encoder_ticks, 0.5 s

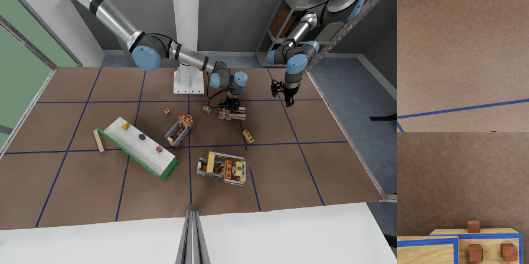R joints 15 -3 31 -76 100 90, 336 282 42, 0 0 -100, -19 -98 0, 78. L joints -50 -75 -125 -86 -99 -304, 379 658 181, 9 48 -87, -98 19 0, 42. Camera 857 1 809, -41 7 -91, 6 100 5
2216,2019,2406,1183,3181,3070,78,1485,1193,629,1072,916,-1408,42

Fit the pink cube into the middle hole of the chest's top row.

2216,2010,2432,1166,3181,3069,37,1485,1193,629,1072,916,-1408,43
